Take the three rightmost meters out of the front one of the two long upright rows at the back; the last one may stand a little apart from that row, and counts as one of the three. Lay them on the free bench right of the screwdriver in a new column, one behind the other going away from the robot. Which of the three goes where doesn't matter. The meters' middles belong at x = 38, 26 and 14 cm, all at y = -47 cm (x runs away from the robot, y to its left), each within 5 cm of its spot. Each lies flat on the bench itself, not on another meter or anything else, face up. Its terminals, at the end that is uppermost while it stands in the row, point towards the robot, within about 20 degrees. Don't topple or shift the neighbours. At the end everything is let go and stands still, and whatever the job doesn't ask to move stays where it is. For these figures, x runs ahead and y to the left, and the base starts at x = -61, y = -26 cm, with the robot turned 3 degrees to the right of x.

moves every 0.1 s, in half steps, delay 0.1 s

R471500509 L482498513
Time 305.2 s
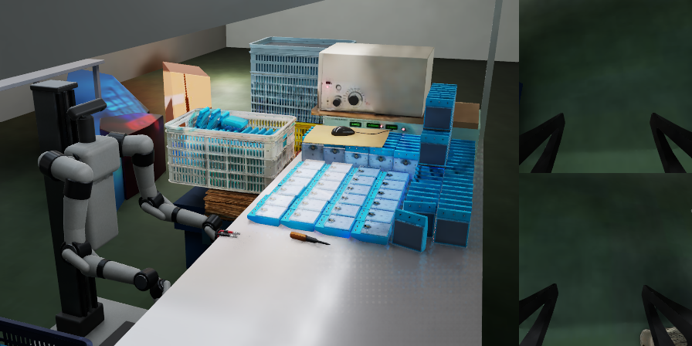C520 R447785638565565459462481409089e342733695 L498791766570569482458520412089e389734805

R441500515 L459500527
R439508512 L459504527
R431510511 L454510534
R430492516 L451498533
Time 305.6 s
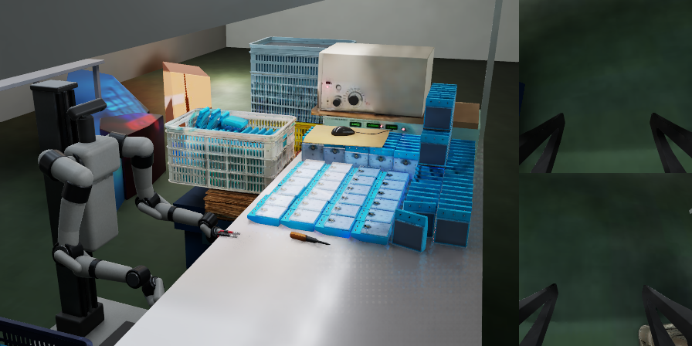C520 R439783641565564460462481409089e334736697 L493789768571568481457520412089e384736809

R439486512 L457492532e449514518
R438486512e444508523 L456494535e450512516
R439470516e445508524 L451488533
R449468514 L459484525
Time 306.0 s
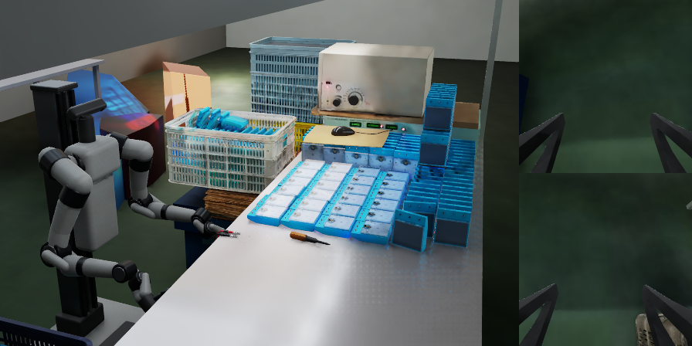C520 R429780643565564459462481409089e324737699 L487787774571568481458520412089e376737813

R451460513 L459478531
R447444515 L453466532
R456422513503498501500 L456450528497500499500
R463420514505496502500 L459450525495498498500
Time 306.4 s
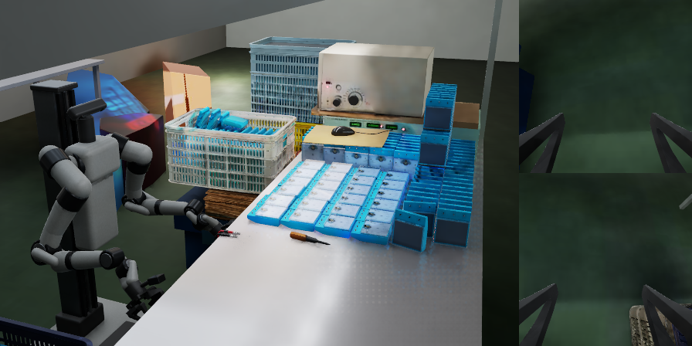C520 R418767644564564459461481410089e314737702 L479778780572567481458520411089e368738819

R474416516505494502500 L464448523493498499500
R481414515503494503500 L470444520493498499500
R484410509502496504500 L476438515494500496500
R486398502498496505500e468382394 L478438510492500497500
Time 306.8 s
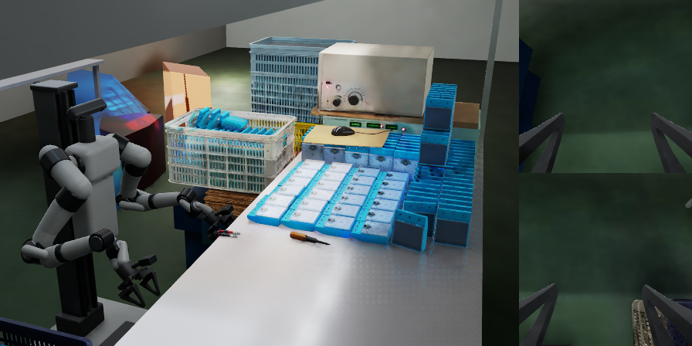C520 R412752648565567465464487408089e308731694 L474765785575564480460518410089e361736822

R497390497502494504500 L481430511493498499500
R498428501497498503500 L491446504
R500432500501498502500 L492444501494500496500
R494456507499502503500 L491464504e487434510
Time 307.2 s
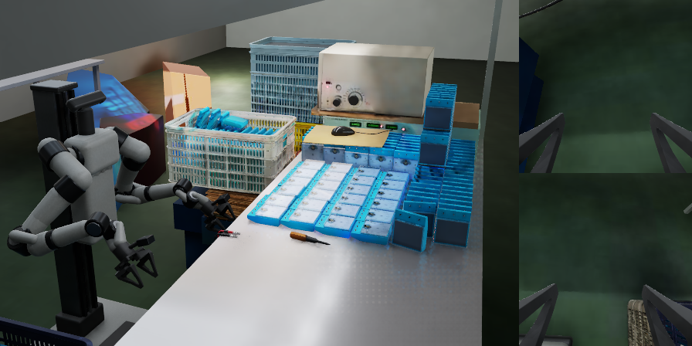C520 R412736649565568468467487406089e306715682 L472755786576561478461516410089e357729823

R501432502501500502500 L490452507496498500500e486432513
R501450506499500503500 L492466508
R502428504500500500500 L492450508497496499500
R511412504504498500500 L493434510497496497500
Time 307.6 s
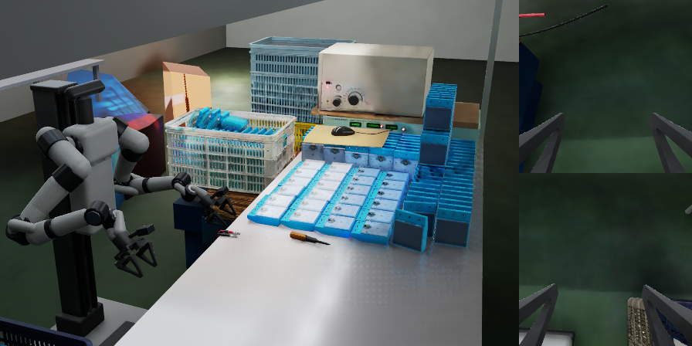C520 R412727650565569469468488406089e306705682 L471747786577559476461514409089e355718824

R504434505501500502500 L494450507
R512424501500500500500 L497440503496498495500
R502452505499502503500 L494466505
R512432508500502500500 L494450507495498498500
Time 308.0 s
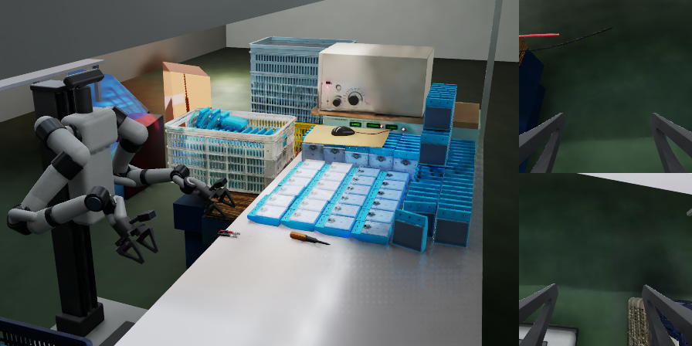C520 R414715651565571471470489405089e309696682 L471738787579557475462513409089e353708824

R518414512500500500500 L494436507494496496500e490436507
R527396512501498502500 L495420504494496496500e490434507
R534390513500500500500 L498412501493498494500
R540396515502500499500 L499412503493498494500
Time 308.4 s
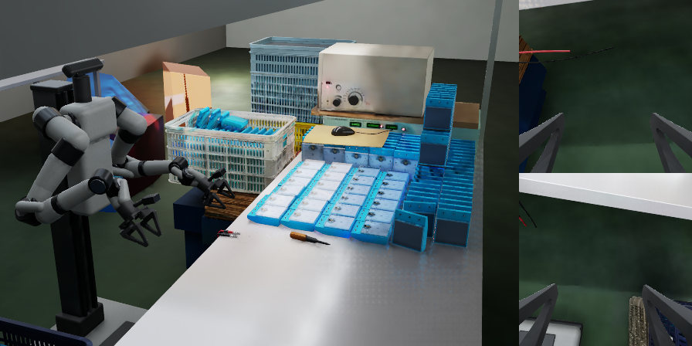C520 R417701654564573475472491404089e317690683 L471727787580554474463511408089e352699825

R542398516 L496416502493496494500
R552408518501496493500e566454506 L495420498492498497500e490452498
R532442512502500499500 L493454503
R533444510502502505500 L495448504497498497500
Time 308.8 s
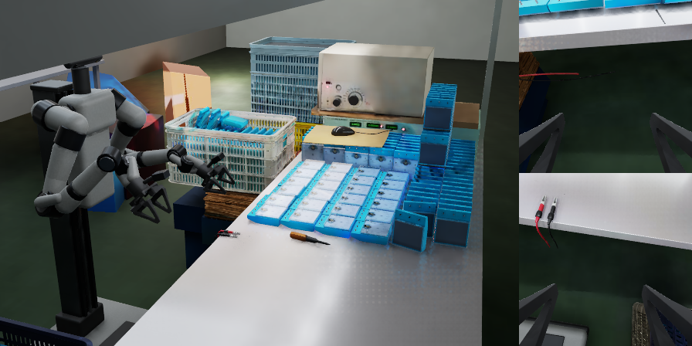C520 R426685659566571477474494404089e331684686 L471712787583549472464508407089e351691824

R549438516503498501500 L496436502496496495500
R538448512502502504500 L497450503
R542444512 L497444503497496497500
R549452517502502505500 L496442506496496500500
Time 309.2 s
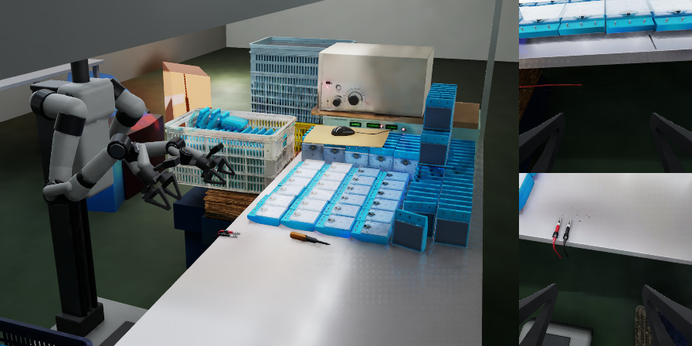C520 R434677662566573480475495403089e339674687 L471702786584545471465507407089e350681824

R562450525 L498432505495496498500
R552452514501500502500 L497440503496498495500
R555466519 L496440502494498496500
R559476520501500502500 L496442502494498496500
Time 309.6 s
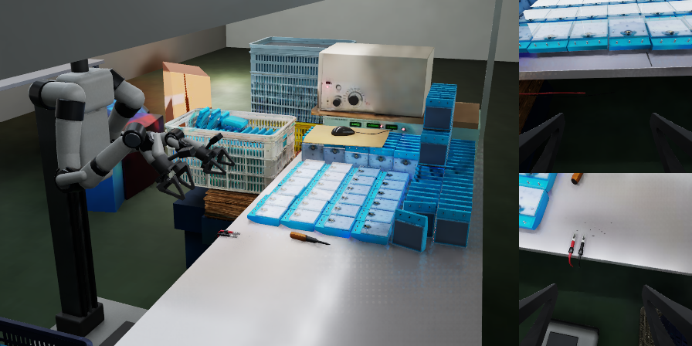C520 R445670667565574482476497403089e348665690 L471692787586543471466505406089e349672825

R554482522e551468517 L496452502e524450568
R556480517501500502500 L495448502497498497500e555416629
R561484519503498501500 L497448503498498496500
R558494522 L495460498
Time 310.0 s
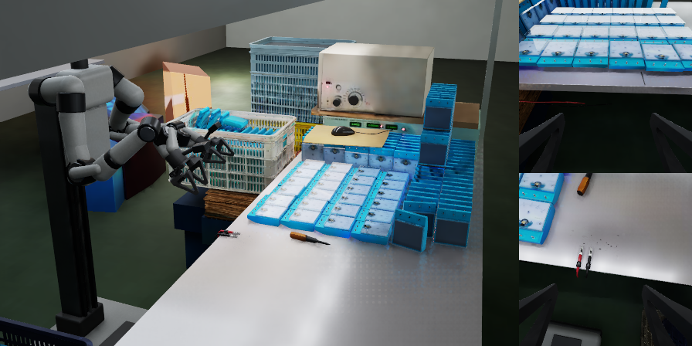C520 R455667670563576483477498403089e357659692 L472680787588538471468501405089e354663837

R535492511 L493482499e490478493
R525494506501500502500e517476519 L494478501500500500500e495472504
R527496507e521478523 L496474500496498500500
R529500516 L496474502
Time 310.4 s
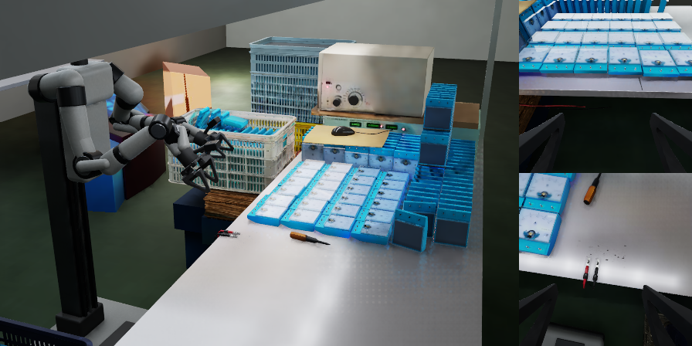C520 R463667672563576484477499403089e362654694 L471676786588538470467501405089e357655843

R524498514 L497478503
R519494503500500500500 L497482503
R518494505 L497484503499498498500
R516498506e512488517 L497486503
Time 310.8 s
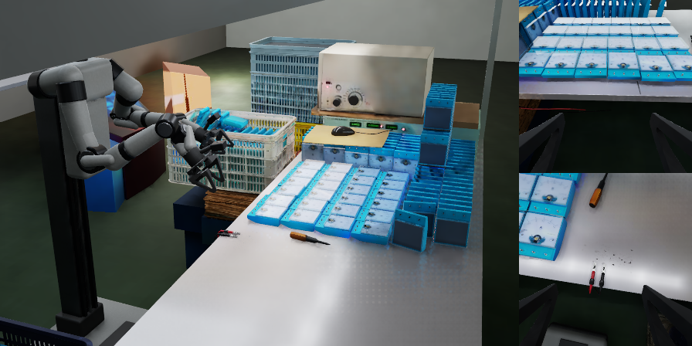C520 R467667675563576485477500403089e365650697 L471672786588537470467501405089e358651844

R516500506e511488519 L495488504
R516500511502498499500 L495488502498498501500
R508504508 L495490504
L497496503
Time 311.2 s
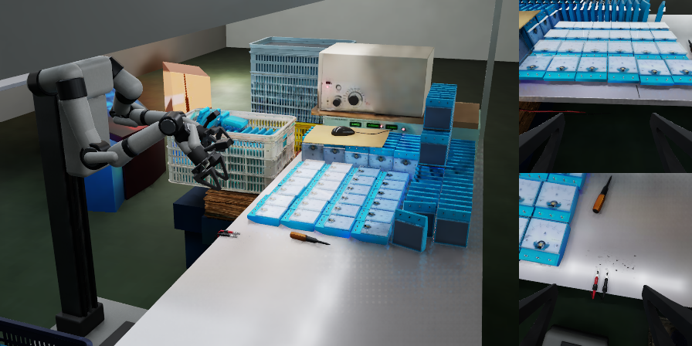C520 R470667676564576486478500402089e367648699 L471670786588536470468500405089e358649844

L497498503
L497500503
L497500503
L497502503
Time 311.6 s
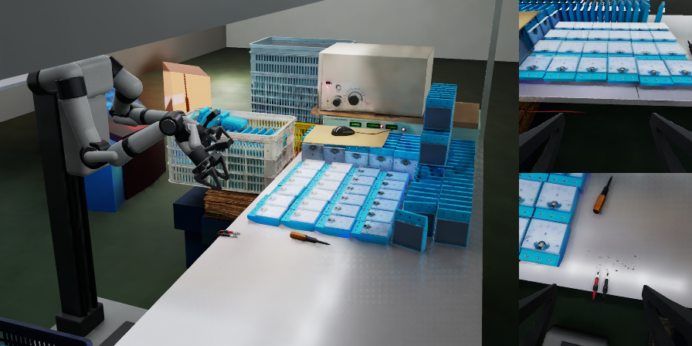C520 R471666676564576486478500402089e367647699 L471669786588536470468500405089e358648844

hold
hold
hold
hold
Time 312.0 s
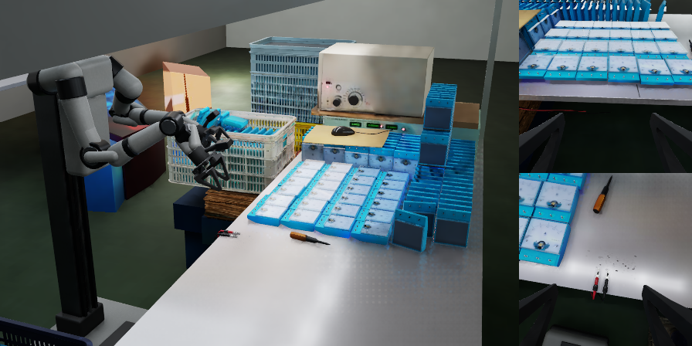C520 R471667676564576486478500402089e367647699 L471670787588536470468500405089e358648844

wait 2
B504502499
B509504499
B513506498
L500496500 B516508498
B517509499
B518509499
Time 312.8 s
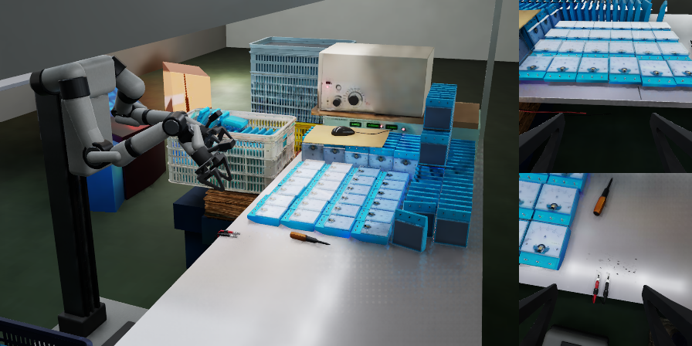C520 R473667676564576486478500402089e370648699 L474670786588537470468500405089e361648844

B518509498
B518509498
B518509498
B518509498
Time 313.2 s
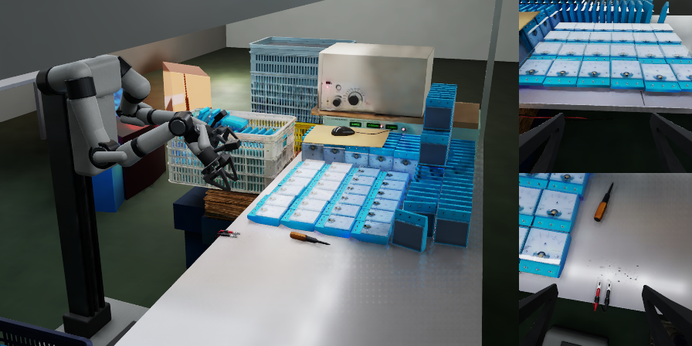C520 R478667675563576486478500403089e375648699 L479670786588536470468500405089e366648844

B518509498
B518509498
B517509498
B517509498
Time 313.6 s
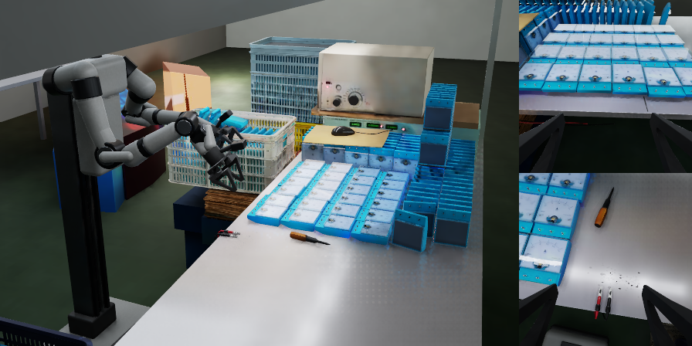C520 R483667675563576486477500403089e379648699 L484670786588536470467500405089e371648844

B517509498
B517509498
B518509498
B518509498
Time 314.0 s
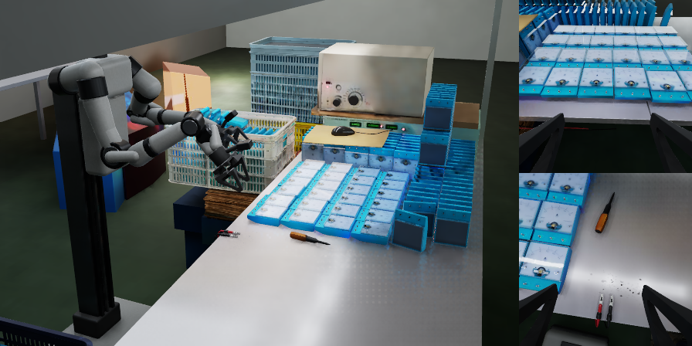C520 R487667675563576485477500403089e384648699 L489670785588536469467500406089e376648844

B518509498
B518509498
B518509498
B517509498
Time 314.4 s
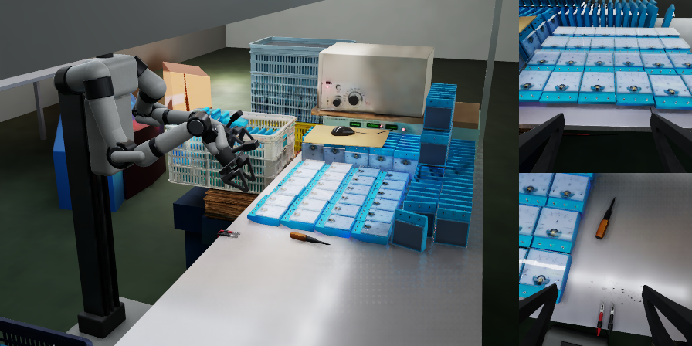C520 R492667674563576485477500403089e389648699 L494670785588536469467500406089e381648844

B517509498
B517509499
B518509498
B518509498
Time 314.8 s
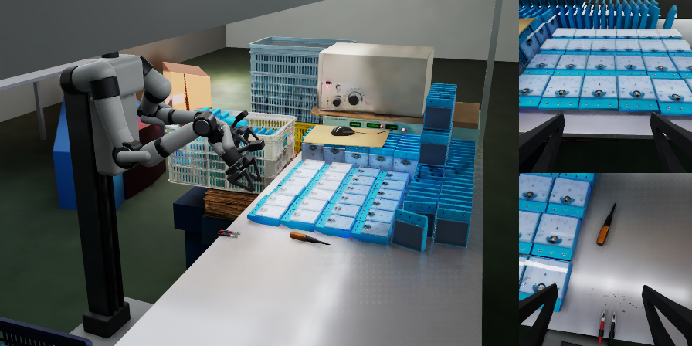C520 R497667674563576485476500403089e393648699 L499670785588536469466500406089e387648845

B518509498
B518509498
B518509498
B518508498
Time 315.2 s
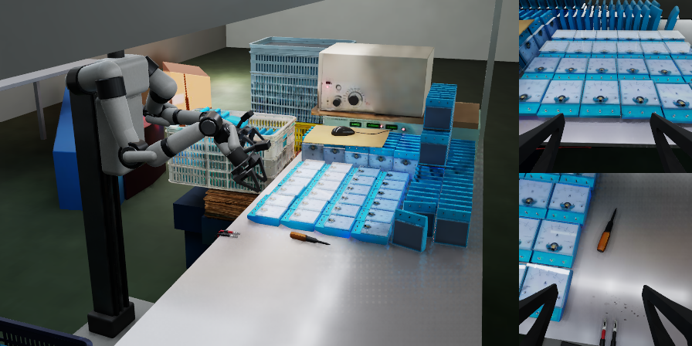C520 R501667673563576485476500403089e398648699 L504670784588536468466500406089e392648844

B517509498
B517509498
B517509498
B518509498
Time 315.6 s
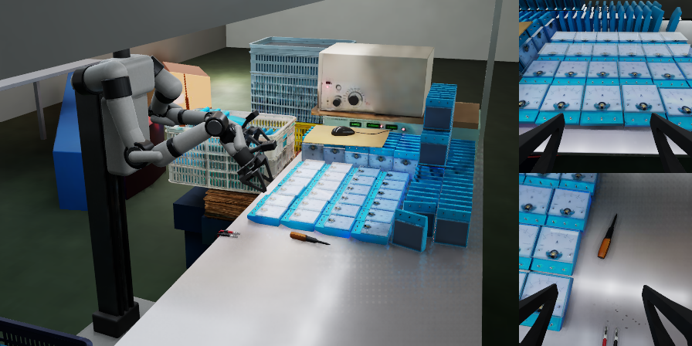C520 R506667673563576484476500403089e403648698 L509670784587536468466500406089e397648844

B518509498
B518509498
B518509499
B517509499
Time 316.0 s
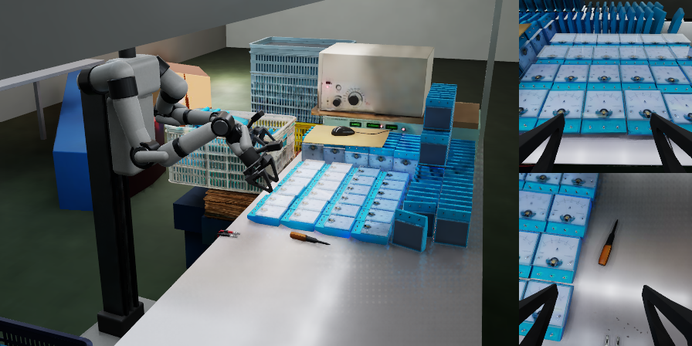C520 R511667672563576484475500403089e408648698 L514670783587536468465500406089e402648844

B517509498
B517509498
B517509498
B518509498
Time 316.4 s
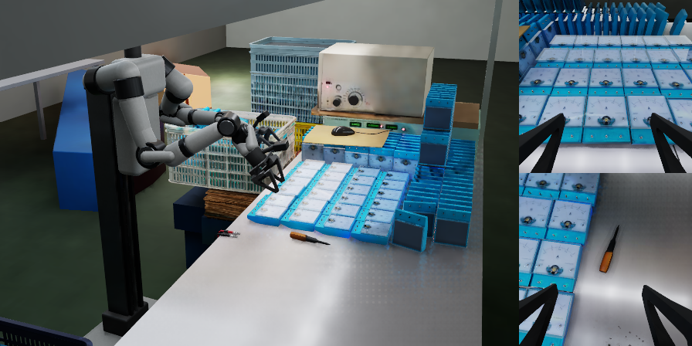C520 R515667672563576484475500403089e412648698 L519670783587536467465500406089e408648844

B518508498
B518508498
B518509498
B517509498
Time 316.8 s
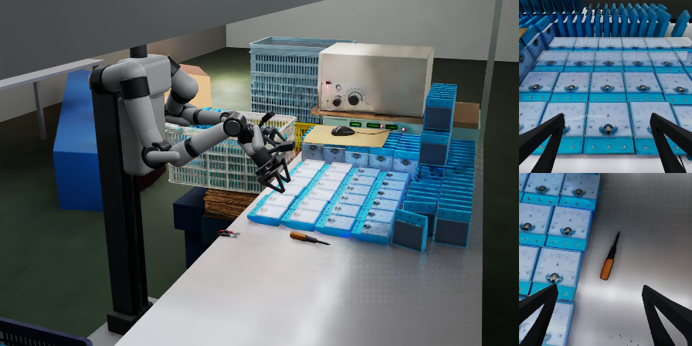C520 R519667671563576484475500403089e416648698 L523670782587536467465500406089e412648844

B517509498
B517509498
B518509498
B518509498
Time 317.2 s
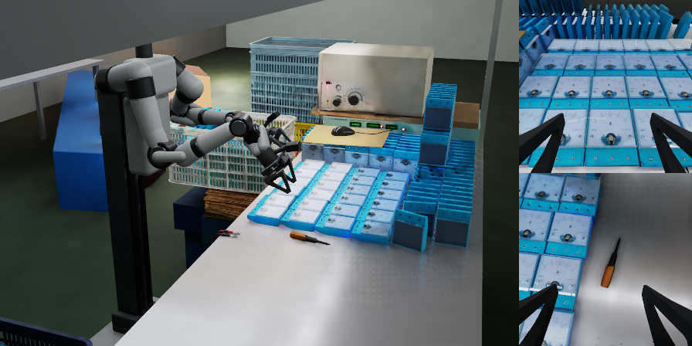C520 R524667671563576483474500403089e421648698 L528670782587536467464500407089e417648844

B518509498
B518509498
B517509498
B517509499
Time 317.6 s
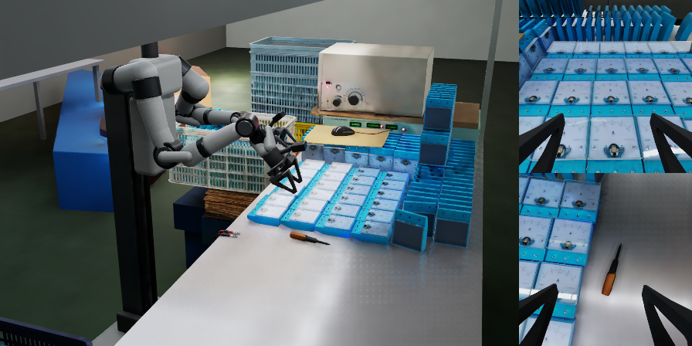C520 R529667670563576483474500404089e426648698 L534670781587536466464500407089e423648844

B517509498
B518509498
B518509498
B518509498
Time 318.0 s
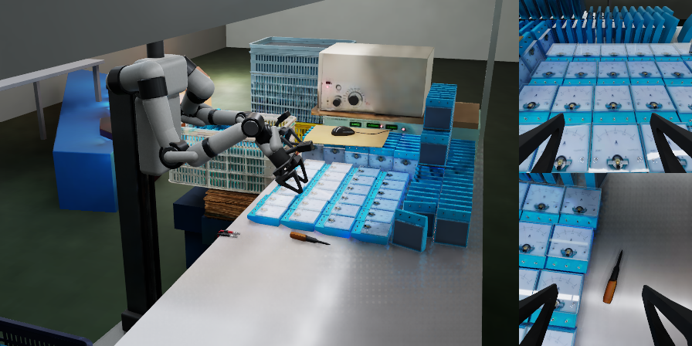C520 R533667670563576483473500404089e431648698 L539670780587536466464500407089e428648844

B518509498
B517509498
B517509498
B517509498
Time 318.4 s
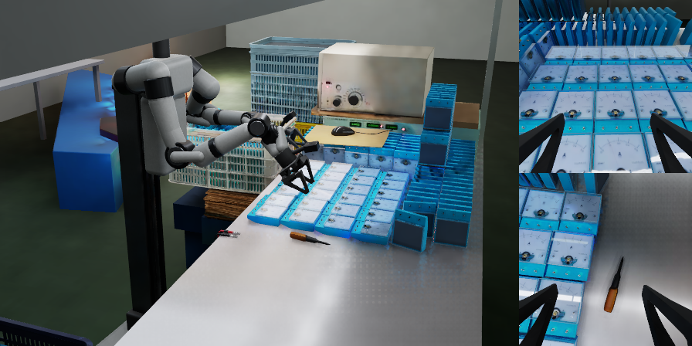C520 R538667669563576483473500404089e436648697 L544670780587536466463500407089e434648843

B518509498
B518509498
B518509498
B518509498
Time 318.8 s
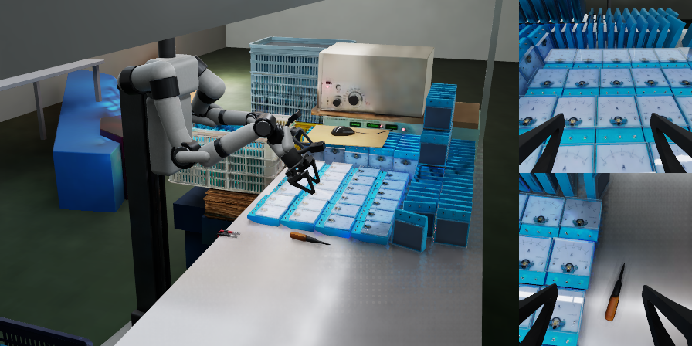C520 R543667669563576483473500404089e440648697 L549670779586536465463500407089e439648843

B517509498
B517509499
B517509499
B517509498
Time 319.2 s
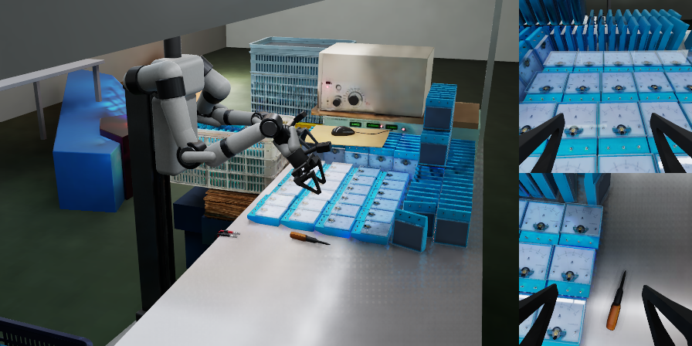C520 R547667668563576482472500404089e445648697 L554670779586536465463500407089e444648843

B518509498
B518509498
B518509498
B518509498
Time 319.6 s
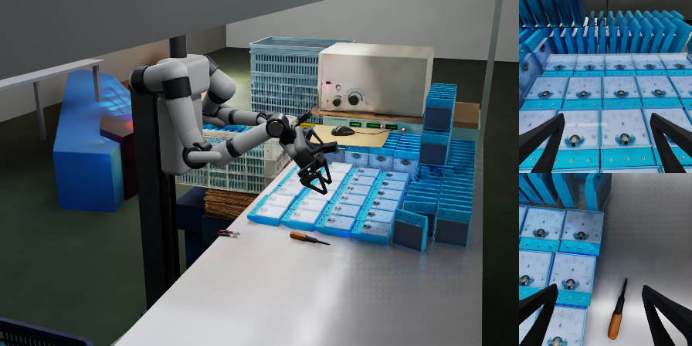C520 R552667668563576482472500404089e450648697 L559670778586536465462500407089e449648843

B518509498
B517509498
B517509498
B517509498
